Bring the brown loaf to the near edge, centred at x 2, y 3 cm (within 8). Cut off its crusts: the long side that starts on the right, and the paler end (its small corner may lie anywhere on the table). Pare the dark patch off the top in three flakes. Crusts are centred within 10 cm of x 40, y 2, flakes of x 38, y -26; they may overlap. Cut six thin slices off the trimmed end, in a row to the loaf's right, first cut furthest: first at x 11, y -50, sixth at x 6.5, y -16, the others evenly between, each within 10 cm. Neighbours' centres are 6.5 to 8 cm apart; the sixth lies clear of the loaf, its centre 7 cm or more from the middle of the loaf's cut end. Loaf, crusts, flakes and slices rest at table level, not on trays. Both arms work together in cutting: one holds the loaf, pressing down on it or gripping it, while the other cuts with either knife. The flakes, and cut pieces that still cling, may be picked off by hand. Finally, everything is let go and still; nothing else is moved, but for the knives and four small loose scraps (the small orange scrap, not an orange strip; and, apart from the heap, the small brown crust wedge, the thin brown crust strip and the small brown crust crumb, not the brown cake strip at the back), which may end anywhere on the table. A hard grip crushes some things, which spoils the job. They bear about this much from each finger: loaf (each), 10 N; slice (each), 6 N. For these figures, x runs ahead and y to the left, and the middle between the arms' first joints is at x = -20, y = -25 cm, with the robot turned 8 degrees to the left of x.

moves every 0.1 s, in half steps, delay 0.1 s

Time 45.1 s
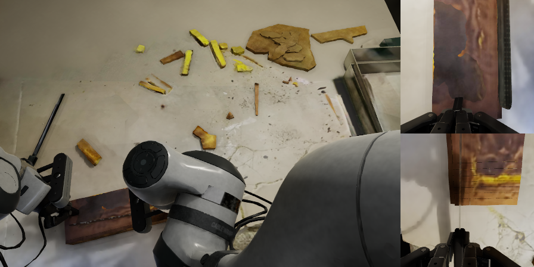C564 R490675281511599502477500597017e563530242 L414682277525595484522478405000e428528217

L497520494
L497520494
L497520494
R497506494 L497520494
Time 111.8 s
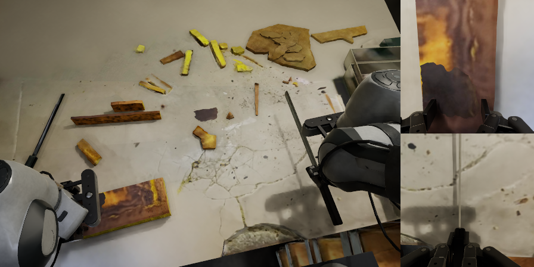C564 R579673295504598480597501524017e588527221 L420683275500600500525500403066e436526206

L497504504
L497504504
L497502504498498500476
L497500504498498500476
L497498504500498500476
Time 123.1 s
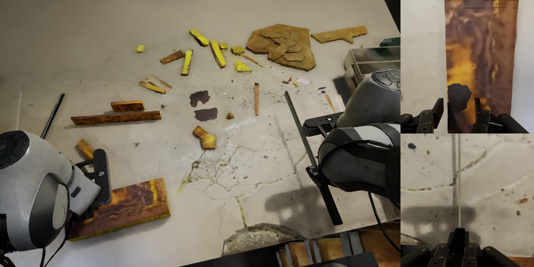C564 R579673295504598480597501524017e588527221 L426679285500600499525499403048e437526208

L502496498
L502496498
L502496498
L502496498
L502496498
L502496498
L502496498
L502496498
L500496498
L500496498
L498496498
L499496496
L499498496
L499500494
L501500494
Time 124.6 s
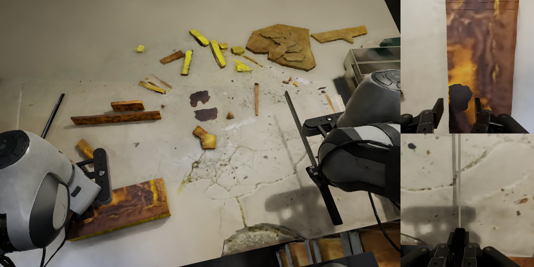C564 R579673295504598480597501524017e588527221 L426678286500600500525500403048e437526208

L501502494
L501500496
hold
hold
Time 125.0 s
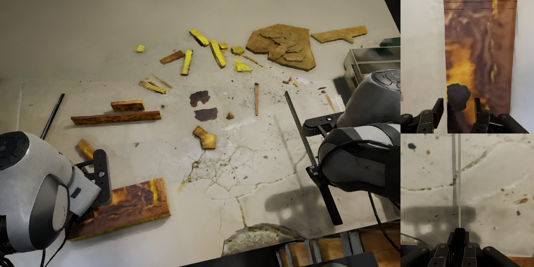C564 R579673295504598480597501524017e588527221 L426678285500600500525500403048e437526207

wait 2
L500506502
L499514504
L499520504
L499524504
L499530506
L499534506
L499532508
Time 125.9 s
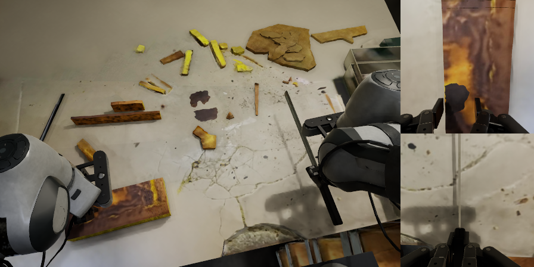C564 R579673295504598480597501524017e588527221 L426679284500600500525500403048e437526207

L499528508
L499524510
L497522510
L496520512
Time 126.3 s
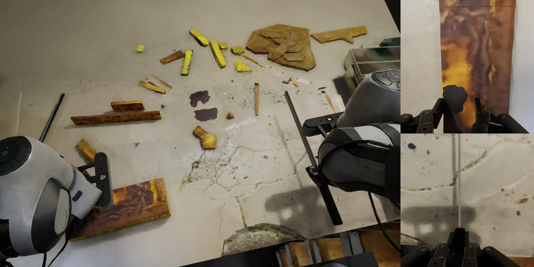C564 R579673295504598480597501524017e588527221 L426680284500600500525500403048e437527209

L496520512
L497518510500502500473
L497512508498502500473
L495504507498500502474
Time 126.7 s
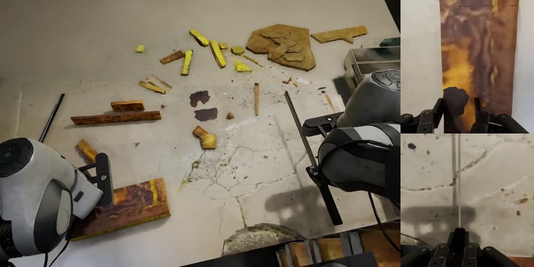C564 R579673295504598480597501524017e588527221 L426682285500600501525501403031e436527211

L496506499498502502490
L497506495496502501495
L499506496
L499506496496500501495
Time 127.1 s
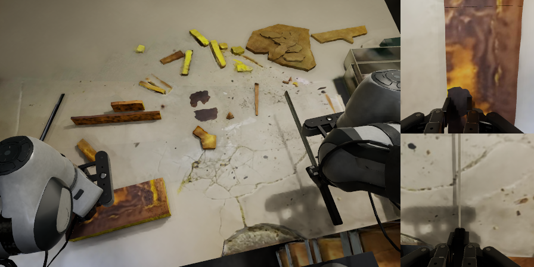C564 R579673295504598480597501524017e588527221 L426682286500600501525501403026e436527211

L499506496
L499492496
L499478496
L499464496
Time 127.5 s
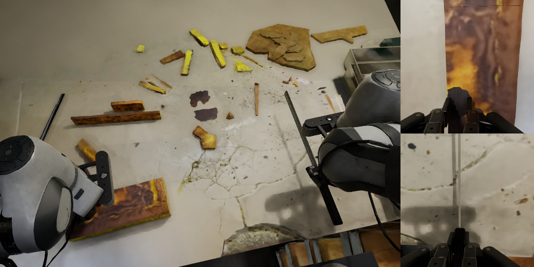C564 R579673295504598480597501524017e588527221 L426682286500600501525501403026e436527211

L499448496
L513434512
L529424526
L572434564
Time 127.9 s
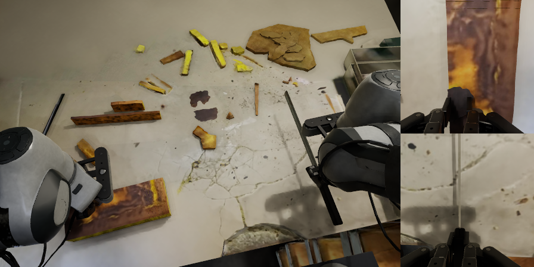C564 R579673295504598480597501524017e588527221 L426679287500600498525498403026e437527210

L612452594504502501490
L642472616
L654490628
L651504636
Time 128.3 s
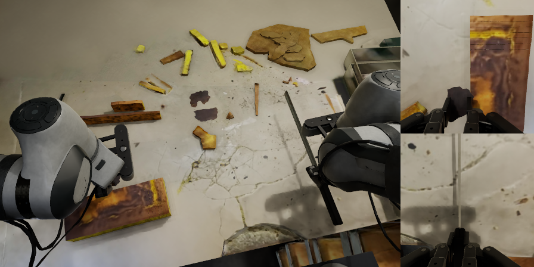C564 R579673295504598480597501524017e588527221 L440671300499600502524502403026e439527212

L646512641494502497490
L644514645494500497490
L644512645
L644508645
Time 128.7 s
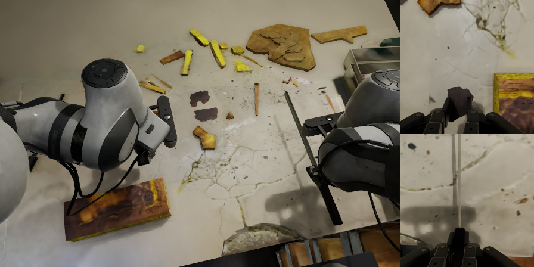C564 R579673295504598480597501524017e588527221 L462672320500600502524502403026e439532230

L646502645496502501490
L646500645
L645498647
L631504635
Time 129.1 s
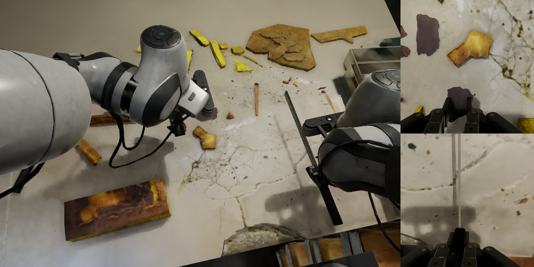C564 R579673295504598480597501524017e588527221 L484674340501600500523500403026e442543248

L618510625
L584526596
L557538570
L531550543
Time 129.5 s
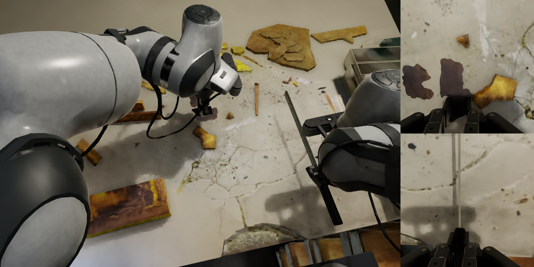C564 R579673295504598480597501524017e588527221 L500679355501600499523499403026e448556262

L517554524
L510540515
L512526514
L512512514
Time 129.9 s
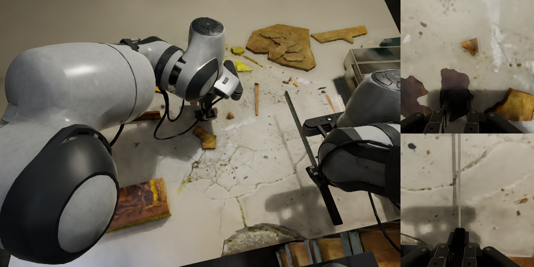C564 R579673295504598480597501524017e588527221 L501690358500600498524498403026e451564268

L512504514
L512492514
L512492514
L512492514
L512492514
L512492514
L512492514
L512492514
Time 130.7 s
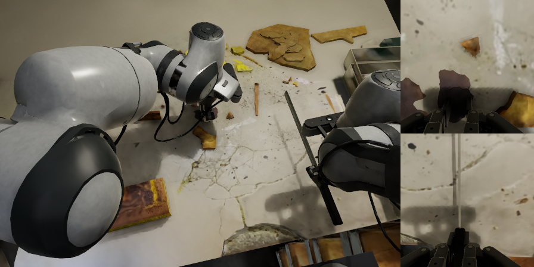C564 R579673295504598480597501524017e588527221 L501692358500600498524498403025e451566269

L513494512
L509494507
L506494503
L500494500
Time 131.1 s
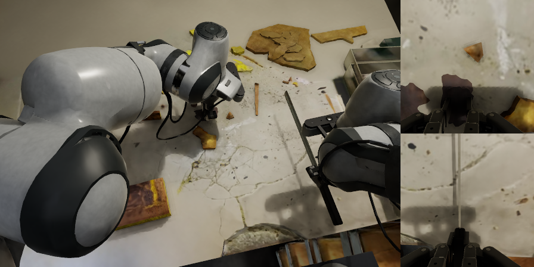C564 R579673295504598480597501524017e588527221 L503692360500600500523500403025e453567269

L496494497
L496494497
L496494497
L496494497
L497494495
L497494495
L497494495
L497496495
L497494495
L497496495
L497496495
L497498494
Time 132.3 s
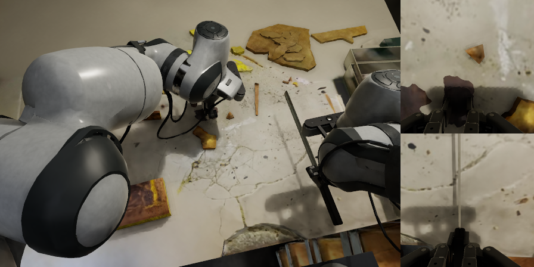C564 R579673295504598480597501524017e588527221 L503692360500600500523500403025e453567269

L497498494
L497500495
L499500496
L499502496
